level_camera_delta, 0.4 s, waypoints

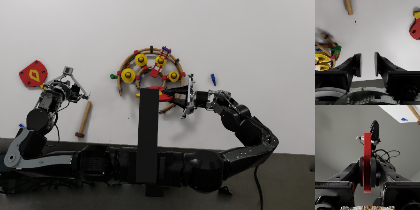R 24 1349 243, -99 -1 14, -12 57 -82, 10. L -310 1413 287, 12 89 44, -96 -1 28, 24. Camera 1560, 0 99 15, 100 0 0

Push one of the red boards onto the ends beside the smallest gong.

R521526495494528502490 L500500500500500500501
